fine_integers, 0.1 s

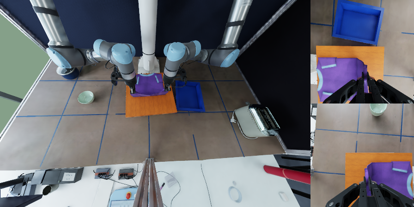R 509 -111 260, 0 0 -100, -100 -7 0, 12. L 490 126 256, 1 0 -100, 100 7 1, 12. Camera 861 -1 815, -41 7 -91, 5 100 5
50890,-11125,26031,22972,-21423,23,1156,49014,12621,25586,21357,22987,129,1172

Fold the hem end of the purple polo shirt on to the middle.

48507,-11302,26903,23101,-21543,362,11,46578,12468,26558,21225,22845,452,42
